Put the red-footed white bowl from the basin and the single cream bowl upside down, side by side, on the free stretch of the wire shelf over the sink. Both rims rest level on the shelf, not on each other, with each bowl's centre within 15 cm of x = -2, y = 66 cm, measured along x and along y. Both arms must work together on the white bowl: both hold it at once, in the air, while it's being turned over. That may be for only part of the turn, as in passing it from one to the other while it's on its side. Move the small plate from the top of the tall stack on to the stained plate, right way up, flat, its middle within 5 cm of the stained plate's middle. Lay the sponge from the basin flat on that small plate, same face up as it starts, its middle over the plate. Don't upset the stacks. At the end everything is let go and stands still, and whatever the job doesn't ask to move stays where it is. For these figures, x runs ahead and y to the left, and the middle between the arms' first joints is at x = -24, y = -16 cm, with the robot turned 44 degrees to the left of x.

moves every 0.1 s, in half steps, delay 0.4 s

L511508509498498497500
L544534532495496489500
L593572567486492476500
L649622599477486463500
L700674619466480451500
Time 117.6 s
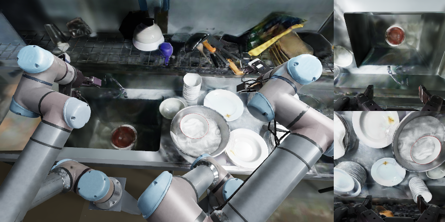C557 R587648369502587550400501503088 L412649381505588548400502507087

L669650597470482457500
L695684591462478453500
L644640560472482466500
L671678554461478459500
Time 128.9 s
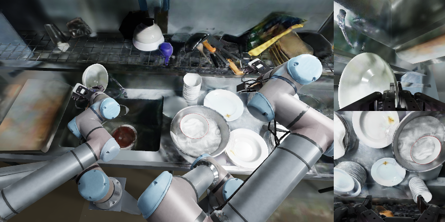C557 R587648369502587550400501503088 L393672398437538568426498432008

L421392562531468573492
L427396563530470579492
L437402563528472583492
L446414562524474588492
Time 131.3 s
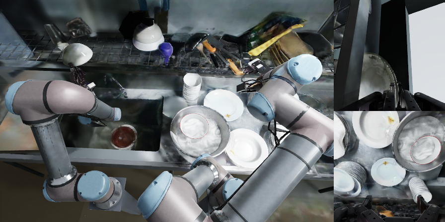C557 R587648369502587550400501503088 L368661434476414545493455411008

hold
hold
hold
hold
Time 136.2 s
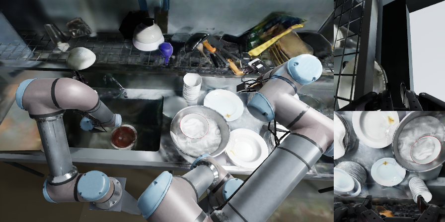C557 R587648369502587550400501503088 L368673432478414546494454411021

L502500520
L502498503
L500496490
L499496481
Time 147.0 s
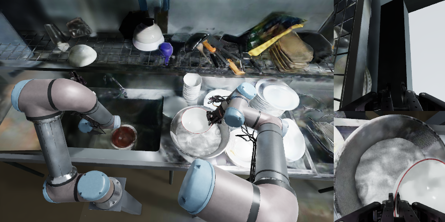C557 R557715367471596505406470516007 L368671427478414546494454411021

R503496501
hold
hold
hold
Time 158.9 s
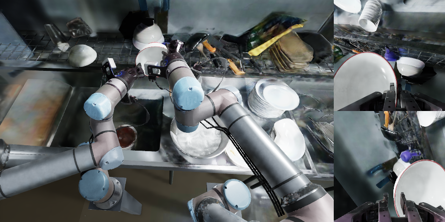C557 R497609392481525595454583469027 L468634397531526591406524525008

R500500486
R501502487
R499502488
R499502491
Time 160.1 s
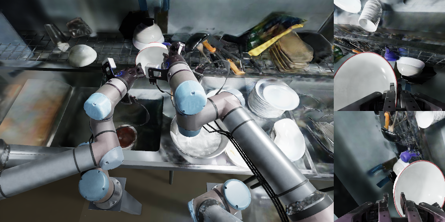C557 R498608388481525595454583469027 L468634397531526591406524525008

R500502493
R499502491
R498502494
R497504495
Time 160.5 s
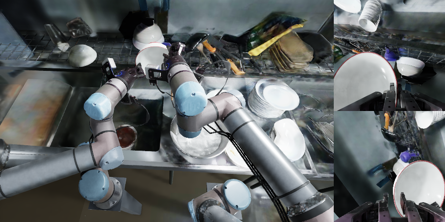C557 R498608387481525595454583469027 L468634397531526591406523525008

R498504497
R497504499
R497504499
R497504499
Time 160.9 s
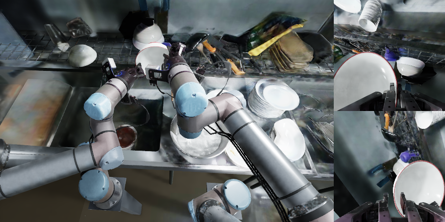C557 R498608386481525595454583469027 L468634397531526591406523525008

R497504499
R497504499
R497504499
R497504499
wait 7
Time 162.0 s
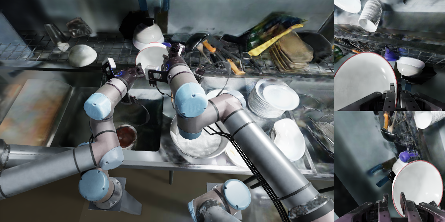C557 R498608386480526595454583468027 L468634397531526591406523525008

L496502505
L489508515499492503492
L473518531500482507492
L454528549499468513492
L430536568500454517492
L408544581502442523492
L385550590505430528492
L364550595508420533492
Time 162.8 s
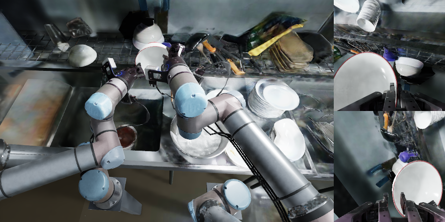C557 R498608386480526595454583468027 L467635399528526592405522523007

L346548590513412540492
L331542583516406545492
L325534570521404551492
L325524556527404559492
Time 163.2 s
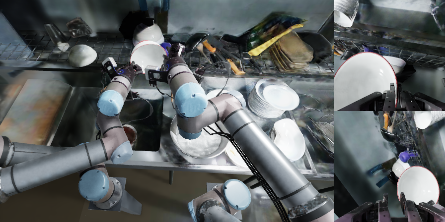C557 R498608386480526595454583468027 L457640408505527596401514501007

L333512540531406566492
L347504526535410571492
L367498515536414577492
L392496506538422583492
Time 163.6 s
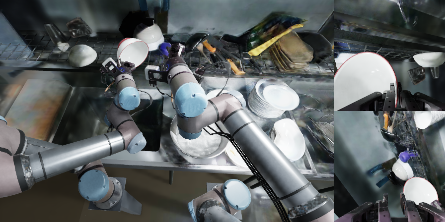C557 R498608386480526595454583468027 L437646419464519591407497464007

L419496503537432589492
L447502500535440593492
L473512504531450593492
L497524507528460593492
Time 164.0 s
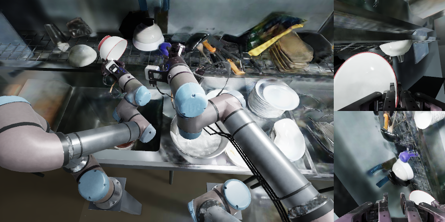C557 R498608386480526595454583468027 L418647423430492571431481430007

L515538511522470592492
L527550515517478588492
L537562518513486581492
L541568520507492573492
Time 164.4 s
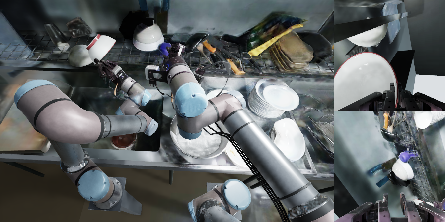C557 R498608386480526595454583468027 L409647423424455547462473412007

L541572520504496565492
L538570520502498555492
L531562517501500543492
L524548513500500532492
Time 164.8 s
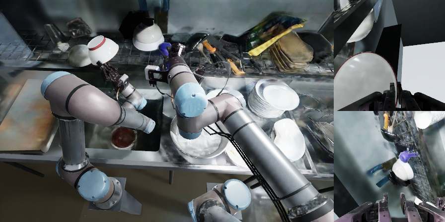C557 R498608386480526595454583468027 L412652424441427534482470406007

L513532508499500520492
L508518504498500511492
L504510502
L501506502
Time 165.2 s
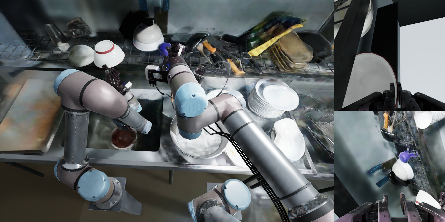C557 R498608386480526595454583468027 L416660427460414532491469406007

hold
hold
hold
hold
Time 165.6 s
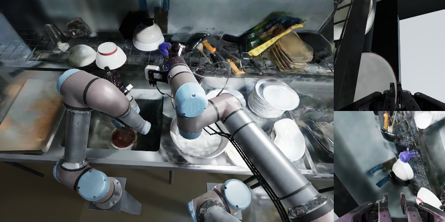C557 R498608386480526595454583468027 L418662427465412533493468406007

L500512507
L500520514
L502528520
L503532525
L502532523
L502532520
L501530516
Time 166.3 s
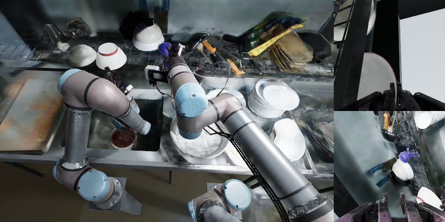C557 R498608386480526595454583468027 L418664428466412533493467406007

L501526512
L500518507
L501512504
L499506503502500499514
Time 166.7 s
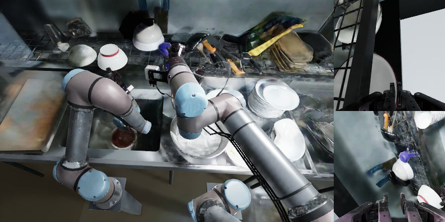C557 R498608386480526595454583468027 L418668431466412534493467406007

L498504501502500499514
L500502500502500499514
L500500500502500499514
L505510497500500500513
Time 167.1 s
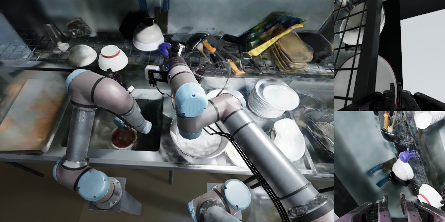C557 R498608386480526595454583468027 L418670432466412533493467406007

L508520494
L510522493
L512530489
L515534487
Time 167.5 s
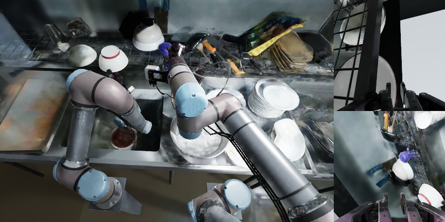C557 R498608386480526595454583468027 L418671432466412533493468406021

L514530488
L510530483
L510530479
L501524470
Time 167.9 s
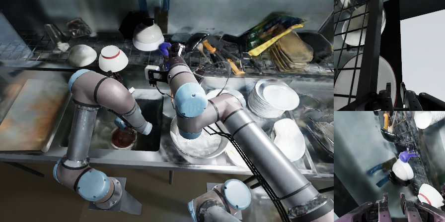C557 R498608386480526595454583468027 L419673431466412533493468406021

L497516463
L494510467
L489496471
L487482475
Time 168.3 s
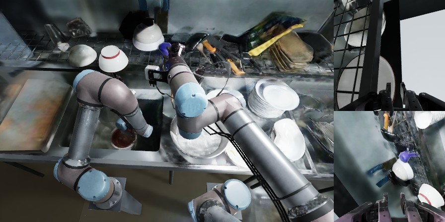C557 R498608386480526595454583468027 L420677429466412533493468406021

L490482482
L489470488
L488464494
L491470497
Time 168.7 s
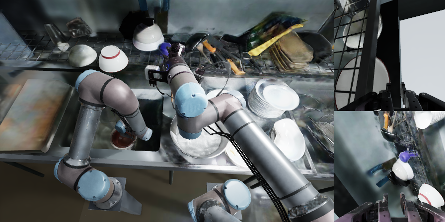C557 R498608386480526595454583468027 L420678425466412533493467406021

L492476510
L498484521
L500490532
L502492538
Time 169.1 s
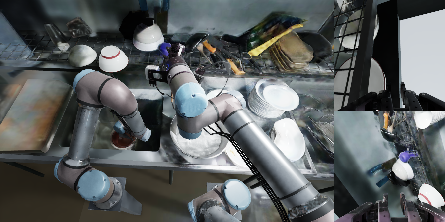C557 R498608386480526595454583468027 L418676424466412533493467406021

L501494540
L501496543
L501496543
L504498544
